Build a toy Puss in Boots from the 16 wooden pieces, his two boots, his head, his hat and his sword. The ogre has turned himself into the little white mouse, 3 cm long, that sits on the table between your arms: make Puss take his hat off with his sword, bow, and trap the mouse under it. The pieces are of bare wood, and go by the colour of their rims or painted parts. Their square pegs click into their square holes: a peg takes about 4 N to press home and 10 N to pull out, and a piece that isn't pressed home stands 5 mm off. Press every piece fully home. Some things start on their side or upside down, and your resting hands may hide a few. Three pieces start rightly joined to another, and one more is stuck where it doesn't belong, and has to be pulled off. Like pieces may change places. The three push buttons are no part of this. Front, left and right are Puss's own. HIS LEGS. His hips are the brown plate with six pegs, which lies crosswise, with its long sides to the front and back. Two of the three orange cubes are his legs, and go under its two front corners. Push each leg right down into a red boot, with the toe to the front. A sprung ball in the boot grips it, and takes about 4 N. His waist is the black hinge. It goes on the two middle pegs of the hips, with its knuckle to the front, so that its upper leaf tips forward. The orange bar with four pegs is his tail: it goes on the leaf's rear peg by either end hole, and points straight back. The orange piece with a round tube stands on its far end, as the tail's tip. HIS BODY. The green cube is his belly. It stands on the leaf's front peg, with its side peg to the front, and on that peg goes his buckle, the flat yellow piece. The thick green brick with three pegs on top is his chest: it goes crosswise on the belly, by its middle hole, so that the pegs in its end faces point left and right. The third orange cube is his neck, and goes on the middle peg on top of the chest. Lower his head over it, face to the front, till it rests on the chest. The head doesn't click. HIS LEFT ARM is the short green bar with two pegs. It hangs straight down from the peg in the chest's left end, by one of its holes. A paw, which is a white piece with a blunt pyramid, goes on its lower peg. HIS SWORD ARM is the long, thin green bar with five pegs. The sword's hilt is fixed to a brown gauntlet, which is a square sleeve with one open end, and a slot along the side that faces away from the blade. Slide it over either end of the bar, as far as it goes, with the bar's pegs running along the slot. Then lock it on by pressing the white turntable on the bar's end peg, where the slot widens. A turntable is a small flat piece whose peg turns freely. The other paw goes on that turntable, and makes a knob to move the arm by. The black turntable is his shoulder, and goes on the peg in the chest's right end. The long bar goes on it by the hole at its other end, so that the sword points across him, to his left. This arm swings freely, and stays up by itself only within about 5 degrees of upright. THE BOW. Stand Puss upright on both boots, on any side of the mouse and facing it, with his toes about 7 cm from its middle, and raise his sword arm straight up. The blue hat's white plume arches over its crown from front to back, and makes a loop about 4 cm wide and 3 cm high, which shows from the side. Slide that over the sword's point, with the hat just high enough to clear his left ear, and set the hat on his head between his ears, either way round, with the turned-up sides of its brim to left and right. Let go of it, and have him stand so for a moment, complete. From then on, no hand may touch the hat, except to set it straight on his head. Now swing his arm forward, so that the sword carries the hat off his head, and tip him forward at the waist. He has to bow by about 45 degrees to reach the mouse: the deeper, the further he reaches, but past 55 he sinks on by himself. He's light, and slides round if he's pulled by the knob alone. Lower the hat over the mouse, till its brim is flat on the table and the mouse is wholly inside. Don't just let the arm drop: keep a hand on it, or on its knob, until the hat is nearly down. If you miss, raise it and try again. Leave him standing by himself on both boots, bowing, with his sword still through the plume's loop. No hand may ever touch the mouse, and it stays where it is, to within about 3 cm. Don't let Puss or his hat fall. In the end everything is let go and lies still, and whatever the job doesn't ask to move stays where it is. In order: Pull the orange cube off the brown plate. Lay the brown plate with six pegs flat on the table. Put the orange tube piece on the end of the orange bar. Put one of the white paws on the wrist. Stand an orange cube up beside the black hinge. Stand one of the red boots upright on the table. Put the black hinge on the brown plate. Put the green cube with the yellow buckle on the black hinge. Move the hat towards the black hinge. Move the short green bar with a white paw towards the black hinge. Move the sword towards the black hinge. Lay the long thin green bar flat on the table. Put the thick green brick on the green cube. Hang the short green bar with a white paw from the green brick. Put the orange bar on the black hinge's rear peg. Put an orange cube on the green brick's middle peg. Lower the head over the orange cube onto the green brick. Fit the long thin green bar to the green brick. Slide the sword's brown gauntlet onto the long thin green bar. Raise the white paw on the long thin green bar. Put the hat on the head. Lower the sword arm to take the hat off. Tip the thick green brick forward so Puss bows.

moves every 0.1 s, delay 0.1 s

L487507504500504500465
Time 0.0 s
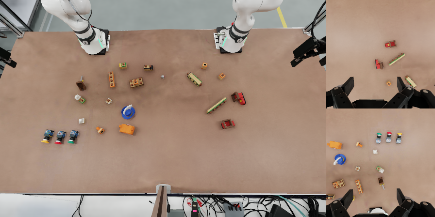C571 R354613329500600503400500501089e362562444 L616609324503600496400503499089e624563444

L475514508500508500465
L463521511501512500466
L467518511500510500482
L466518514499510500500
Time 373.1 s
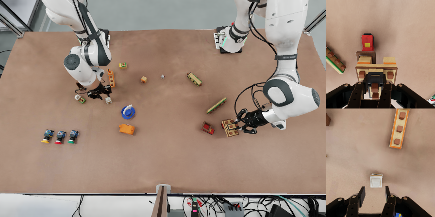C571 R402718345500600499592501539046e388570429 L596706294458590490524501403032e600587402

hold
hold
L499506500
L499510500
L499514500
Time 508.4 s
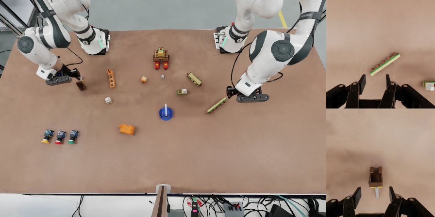C571 R351709372497599510403499474062e351562452 L590685330500600500400500499046e619565433

R502497501
R502497501
R502497502
R502498502
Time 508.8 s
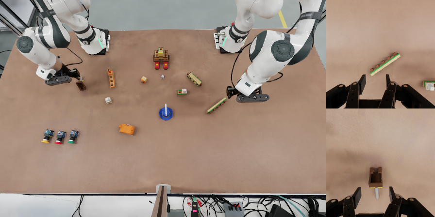C571 R352709371497599510403500474062e350562452 L590685330500600500400500499046e619565433

R501499503
R501500504
R500501504
R500501503
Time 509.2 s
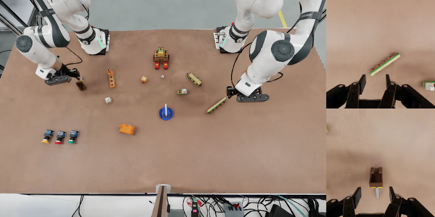C571 R352708371497599510403500474062e350562453 L590685330500600500400500499046e619565433

R500501502
hold
hold
hold
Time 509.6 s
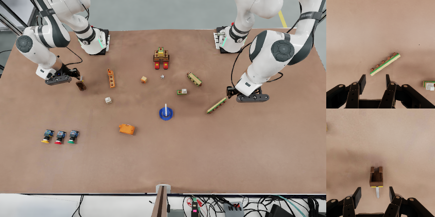C571 R352708372497599510403500474062e350562453 L590685330500600500400500499046e619565433

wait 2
R499515502
R499530505500499500500
R498544506
R496541504
R493541501502499504500
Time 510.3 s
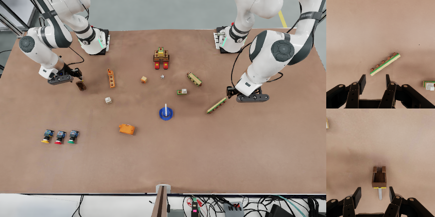C571 R353715375501600509403503474062e352562449 L590685330500600500400500499046e619565433

R492538497502499505500
R492533494501499504500
R491528494501498505500
R489522494500498505500
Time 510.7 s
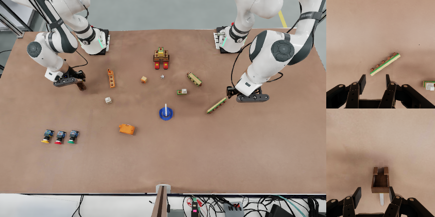C571 R354722376501599511403504474062e357563440 L590685330500600500400500499046e619565433

R490517493500499505500
R491513492500499504500
R493510492500499503500
R493509491499499503500
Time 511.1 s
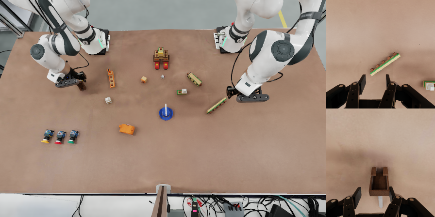C571 R353725377500599512403503474062e359564436 L590685330500600500400500499046e619565433

R493508490499499504500
R493508491499499504460
R493509492500499504460
R493509494500499504460
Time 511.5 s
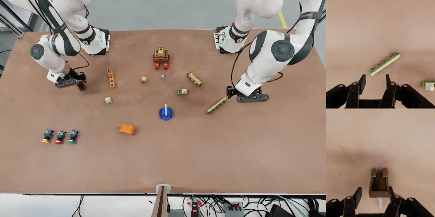C571 R353725376500600510404503474044e360564436 L590685330500600500400500499046e619565433

R492508496501499504460
R493507499501499503461e508503489
R493507501501500503461
R493507501501500503461
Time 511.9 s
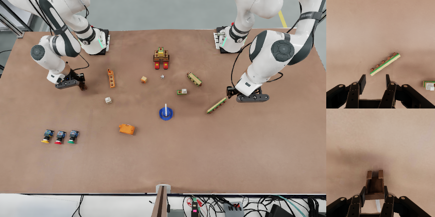C571 R353725375500600510404502473040e360564435 L590685330500600500400500499046e619565433

R493507501501500503490
R493507501501500503490
R493507501501500503490
R493507501501500503490
R493501501501500503490
R493495501501500503490
R493471501501500503490
R494447502
R497449503
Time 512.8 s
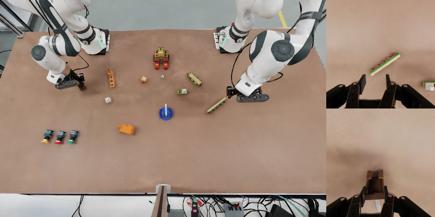C571 R351722374494599512404498471040e358564438 L590685330500600500400500499046e619565433

R500457503499502497490
R500473506498502497490
R498486509
R496495510
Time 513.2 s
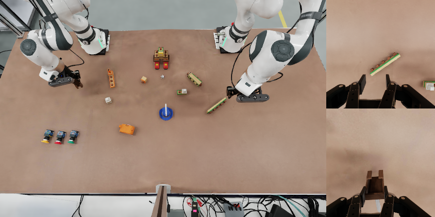C571 R352712372498599510404501472040e352562448 L590685330500600500400500499046e619565433

R496498511
R497497509
R499496506
R501495502
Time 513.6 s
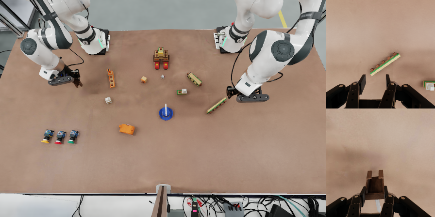C571 R351713375496599512404500473040e351562450 L590685330500600500400500499046e619565433

R502495500
R502497499
hold
hold
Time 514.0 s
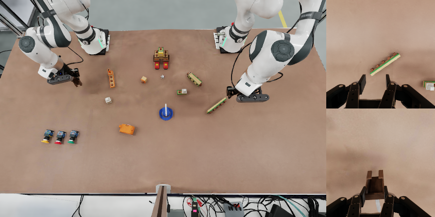C571 R351711375498599510404501473040e349562453 L590685330500600500400500499046e619565433

R499502500
R499502500
R498502500
R498502500
R498502499
R498502499
R499502499
R499502499
R512496497500501501490
R525490494500502501490
R538484492500503501490
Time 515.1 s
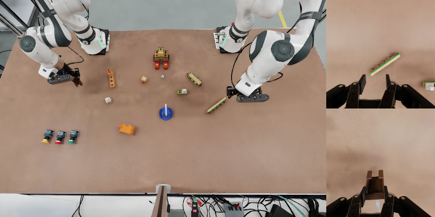C571 R353711375497599511403500474040e350562453 L590685330500600500400500499046e619565433

R532485492
R539485491499503498490
R544487491499503497490
R552487490499504496490
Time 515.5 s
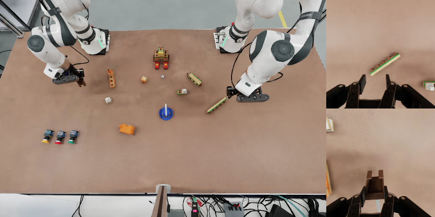C571 R362709373494599510403497476040e352562452 L590685330500600500400500499046e619565433

R545489492500503496490
R546490492500503497490
R546492491501503497490
R551494490501504498490
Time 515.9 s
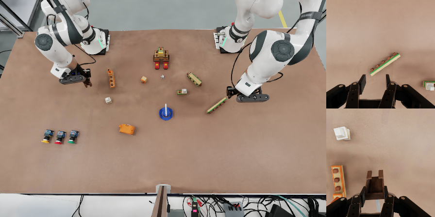C571 R374706371496600509402498478040e353562451 L590685330500600500400500499046e619565433

R542496491501503498490
R543499490501503499490
R545501489501503499490
R550502487501503499490
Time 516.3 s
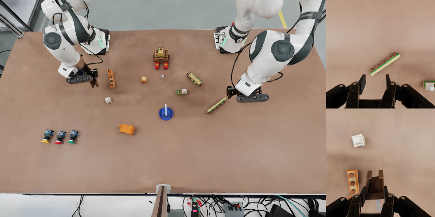C571 R386705369497600508402498480040e356562449 L590685330500600500400500499046e619565433

R542503488
R544504487501503500490
R546504487501503499490
R552503486501503499490
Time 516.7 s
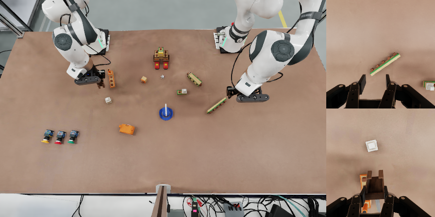C571 R397705367497600508402498482040e362562445 L590685330500600500400500499046e619565433

R543503488501503499490
R545504488501503499490
R546505488501503499490
R552504487501503499490
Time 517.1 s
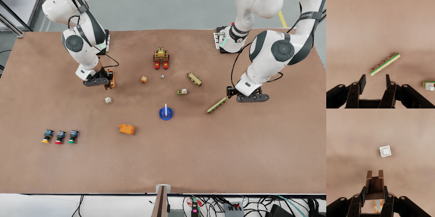C571 R409705365497600507401498484040e368563441 L590685330500600500400500499046e619565433

R544504489501503499490
R546505489502503499490
R547505489502503499490
R552505487502504499490
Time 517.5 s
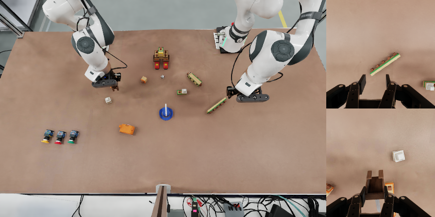C571 R421706363497600507401498486039e374565437 L590685330500600500400500499046e619565433

R544504489501503499490
R546505489501503500490
R548506490501503499490
R553506489502503499490
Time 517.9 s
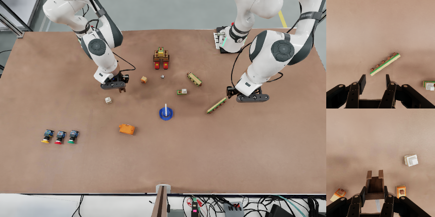C571 R432706360497600506401498488039e381567433 L590685330500600500400500499046e619565433

R544505491502503499490
R546506490502503499490
R548507489501503499490
R553507488501504499490
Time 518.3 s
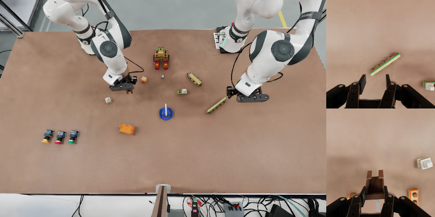C571 R444707358497600506401498490039e388570430 L590685330500600500400500499046e619565433

R545506491501503499490
R547507491501503499490
R549508490501503499490
R554508489501503499490
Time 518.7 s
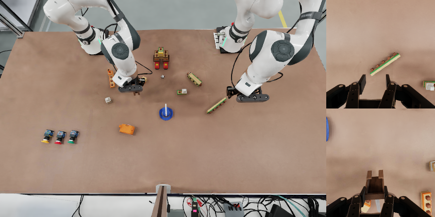C571 R455708356497600506400498492039e395574427 L590685330500600500400500499046e619565433

R546507491502503499490
R547509491502503499490
R549510490501503499490
R554510489501504499490
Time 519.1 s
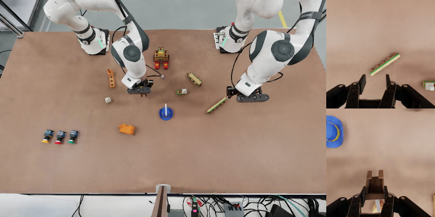C571 R467710353497600506400498494039e401578424 L590685330500600500400500499046e619565433

R547509491501503499490
R547512492501503499490
R544514492501503499490
R543514492501504499490
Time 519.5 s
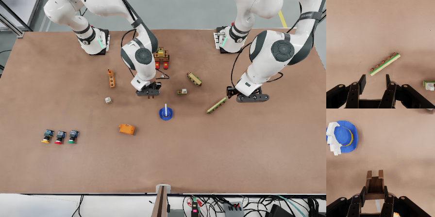C571 R478712351497600505400498497039e408584421 L590685330500600500400500499046e619565433

R540514493501503499490
R536512494501503499490
R527514496
R519514498
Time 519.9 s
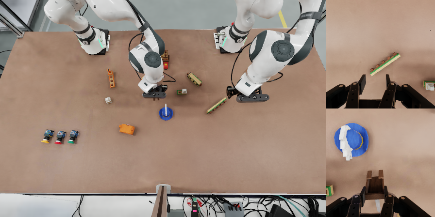C571 R486715349497600505400497499039e412590419 L590685330500600500400500499046e619565433

R514514500
R512510501
R512509501
R512508500
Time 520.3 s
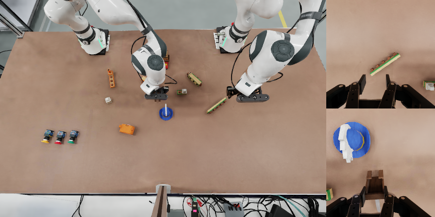C571 R486719349496600506400496500039e414592418 L590685330500600500400500499046e619565433

R512508500
R512508500
R513509500
R513509499500500497490
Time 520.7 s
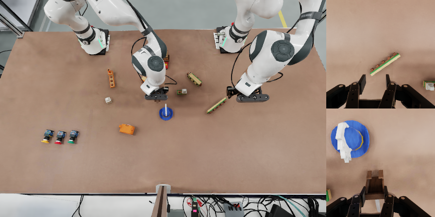C571 R486720350496600506400496500039e415593418 L590685330500600500400500499046e619565433

R513507499500500497490
R514506498500500497490
R514504498500500497490
R514504498500500497490
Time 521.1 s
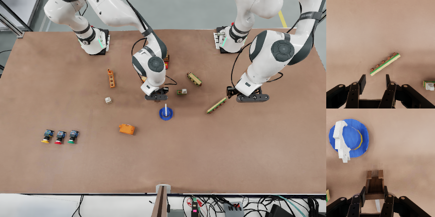C571 R486721350496600506400496500039e415593418 L590685330500600500400500499046e619565433

R513504499500500497490
R511504498
R507503499
R503502498
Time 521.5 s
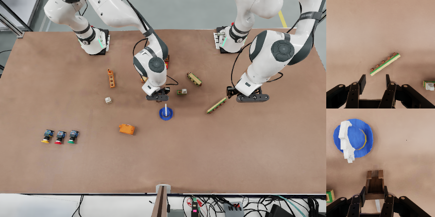C571 R489722350498600507400498501039e416594418 L590685330500600500400500499046e619565433

R500500498
R498499498
R497498499
R498498500
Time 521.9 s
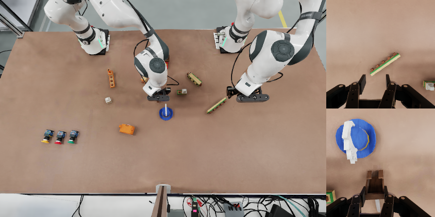C571 R490722349498600506400498500039e417595418 L590685330500600500400500499046e619565433

R499499501
R499499501
R499499501
R499499501
R499499501
R499499501
R499499501500500500514 L497513502500508500500
R499499501500500500514 L495526503500516500500
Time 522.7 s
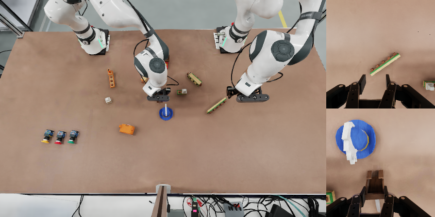C571 R489722349498600506400498500039e417595418 L590685330500600500400500500046e618565433

R499493501500500500514 L493535504500521500500
R499487501500500500508 L491541506500524500500
R499472500 L490538506500523500500
R499459499 L491533506500522500500
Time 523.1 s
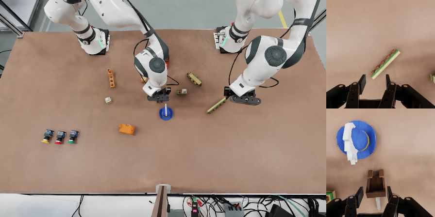C571 R490720348499600505400499500053e416594418 L589694331500600501403500523046e615567430

R497456500 L492525505500518500500
R485457498 L494521505499516501500
R473462496 L495519505499516501500
R462466494500500502500 L495519506499516501500
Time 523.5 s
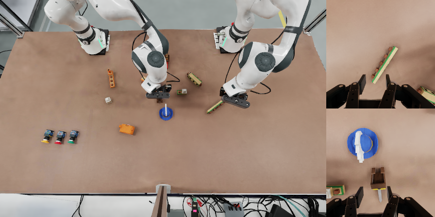C571 R489708347500600505400500500053e413589420 L587701331501600501409501541046e612568427

R465478497 L497515505500511501500
R460482498 L497516505500511501500
R455485498 L497517504500513502500
R448484496499499502500 L497519504500515502500
